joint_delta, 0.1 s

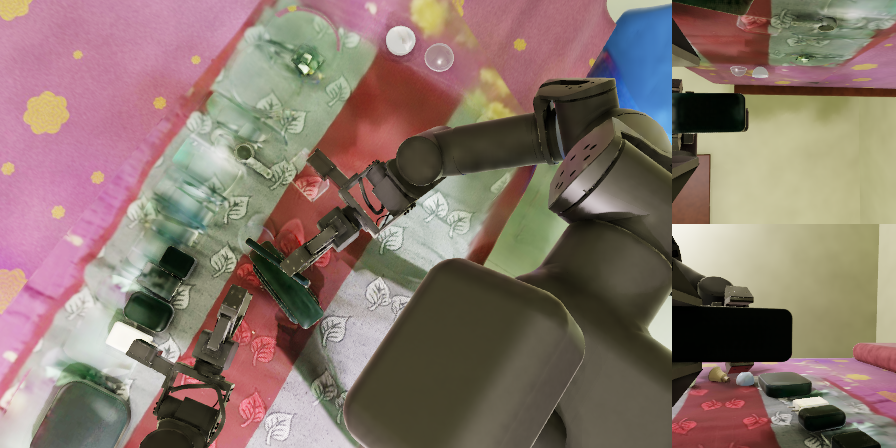R joints -9 -39 50 -81 -98 32 38, 285 -25 185, 24 97 -4, 0 -5 -100, 42. L joints -8 35 -36 -74 90 44 -42, 325 59 186, 25 -97 -3, -1 -3 100, 67. Camera 155 28 1224, 11 -15 -98, -80 -60 0

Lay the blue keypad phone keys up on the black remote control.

R501512501506501494504485 L498496498509501504490501
